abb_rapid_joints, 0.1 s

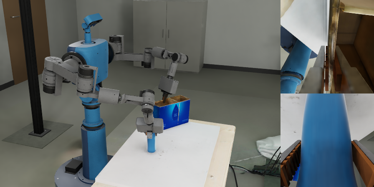R joints -11 70 -43 -54 -75 -88, 470 -200 108, -13 63 -77, -98 -20 0, 48. L joints 1 78 -42 73 -91 96, 430 181 156, -18 -25 -95, 80 -59 0, 4. Camera 943 -1677 908, -32 88 -34, 94 34 0
T_ROB_R: MoveAbsJ [-11.0,69.6,-42.9,-53.6,-75.0,-88.3], vmax, fine, tool0;
T_ROB_R: g_MoveTo 47.9;
T_ROB_L: MoveAbsJ [0.7,78.1,-42.1,72.6,-91.1,96.0], vmax, fine, tool0;
T_ROB_L: g_MoveTo 4.0;

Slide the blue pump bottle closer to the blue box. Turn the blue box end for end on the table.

T_ROB_R: g_MoveTo 42.0;
T_ROB_L: MoveAbsJ [-0.1,77.8,-43.0,72.1,-91.3,93.9], vmax, fine, tool0;
T_ROB_L: g_MoveTo 0.0;
